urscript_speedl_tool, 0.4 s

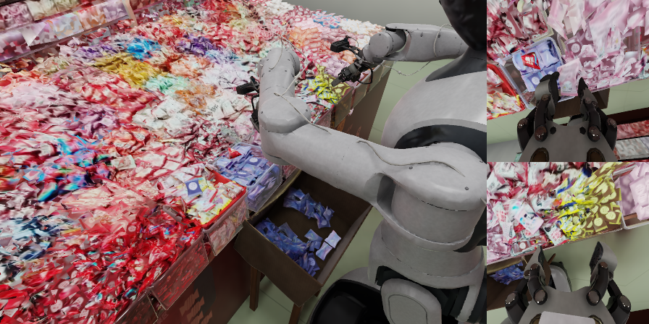R 383 618 1115, -35 82 46, 80 0 60, 90. L 68 650 867, -13 97 20, 83 -1 55, 33. Camera 882, 0 69 73, 100 0 0

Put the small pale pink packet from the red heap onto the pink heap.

speedl(in_tool([0.000, 0.000, 0.000, 0.00, 0.00, 0.00]), a=5) # right
rq_move(66) # right
speedl(in_tool([0.017, 0.101, 0.055, -0.01, 0.00, 0.03]), a=5) # left
rq_move(254) # left
